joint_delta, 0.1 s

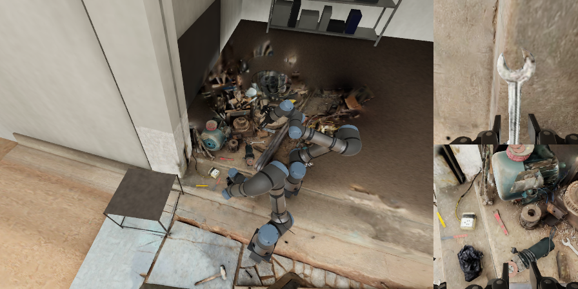R joints -72 -54 -111 -77 82 17, 377 -337 723, 48 1 -88, -2 -100 -2, 26. L joints -109 -114 -127 -49 76 -39, 284 -29 238, -39 -13 -91, 36 -93 -3, 33. Camera 35 817 1882, 34 -55 -76, -85 -53 0

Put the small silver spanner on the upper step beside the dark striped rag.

R500500500500500500501 L452521511471496492468
